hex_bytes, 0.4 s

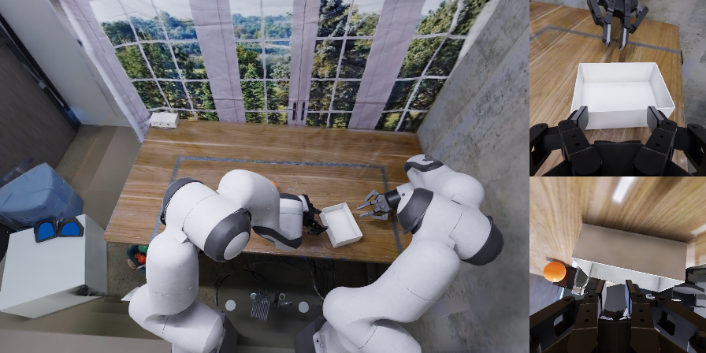R 417 1057 533, -84 52 -13, 28 22 -94, 23. L 240 1054 490, 81 57 14, 21 -5 -98, 67. Camera 1156, 1 83 55, 100 -1 0

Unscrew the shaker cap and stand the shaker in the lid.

6F562C9A67387A78457538B76C5679673665846368
